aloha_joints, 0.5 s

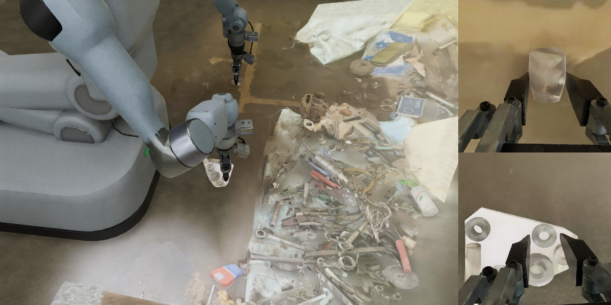R joints -24 76 -68 80 121 -18 65, 262 34 17, 0 0 -100, 19 -98 0, 32. L joints 10 -21 93 -57 -96 22 16, 244 620 25, 0 0 -100, 0 -100 0, 36. Camera 386 -845 1000, -9 71 -70, 99 11 -1
[0.181, -0.367, 1.623, -1.003, -1.677, 0.391, 0.271, 0.35, -0.413, 1.324, -1.184, 1.403, 2.105, -0.320, 1.137, 0.32]

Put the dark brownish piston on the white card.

[0.078, -0.254, 1.615, -1.137, -1.610, 0.463, 0.239, 0.23, -0.385, 1.285, -1.148, 1.531, 2.153, -0.311, 1.237, 0.31]
